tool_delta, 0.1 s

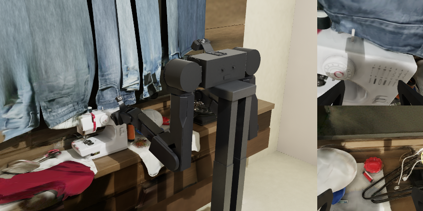R 154 683 1997, -58 38 72, 78 0 62, 99. L -214 671 1699, -58 27 77, 74 -22 63, 65. Camera 906, 0 34 94, 100 0 0

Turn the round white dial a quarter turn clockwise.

R500500500 L490474503500506473502
